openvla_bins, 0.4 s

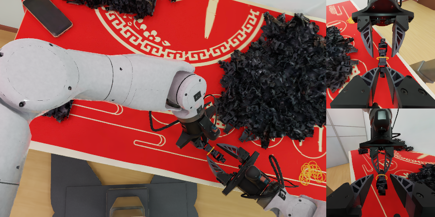R 154 133 779, -72 -56 41, 68 -69 26, 46. L 117 103 795, 32 59 74, -68 69 -26, 22. Camera 851, 12 -25 -96

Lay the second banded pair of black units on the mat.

128 128 128 128 128 128 146 117 121 137 141 116 132 28
